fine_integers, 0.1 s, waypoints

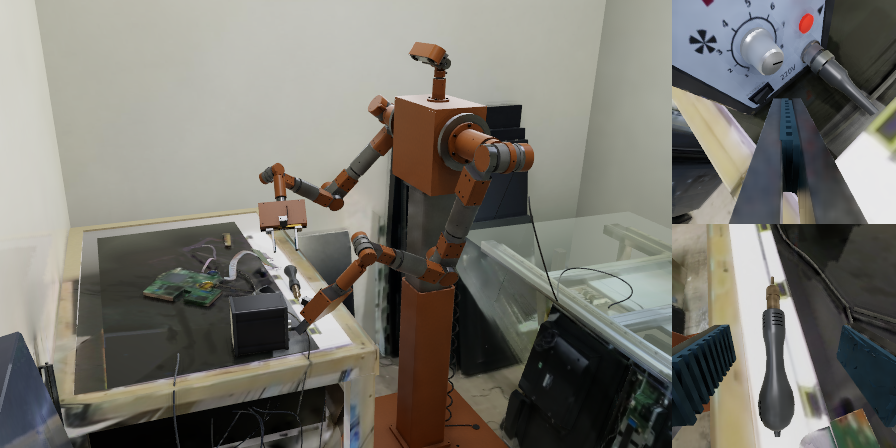R 452 -161 122, 11 65 -75, 98 -21 -4, 64. L 522 240 43, 55 -29 -78, -67 -71 -21, 0. Camera 945 1677 896, -32 -88 -34, -94 34 0
45236,-16123,12206,-20116,-15961,-7165,6431,52241,24019,4323,26731,-11764,10244,0

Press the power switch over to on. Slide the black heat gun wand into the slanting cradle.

44308,-18278,10517,-19791,-16551,-7114,6399,52111,24307,3842,26909,-9300,10454,0
